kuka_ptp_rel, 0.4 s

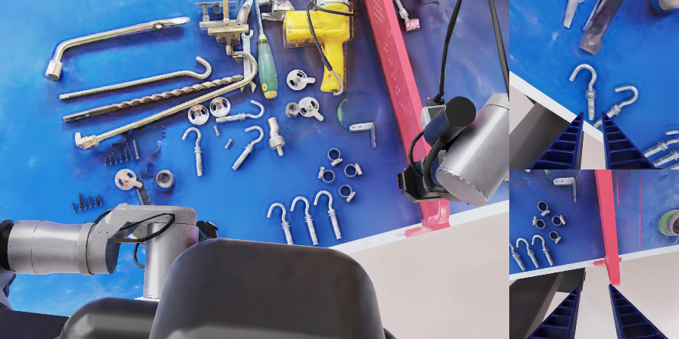R joints -49 -78 52 -123 -78 82 -43, 270 -276 174, 0 0 -100, 17 -98 0, 39. L joints -31 39 -72 -127 32 91 -60, 139 87 40, 1 0 -100, 89 -46 1, 25. Camera 134 -13 1162, 15 1 -99, 8 -100 0

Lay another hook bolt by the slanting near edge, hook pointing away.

R: GRIP(39.6)
L: PTP_REL {A1 0.76, A2 -0.72, A3 -1.12, A4 4.07, A5 -1.42, A6 -3.39, A7 1.30}
L: GRIP(22.7)
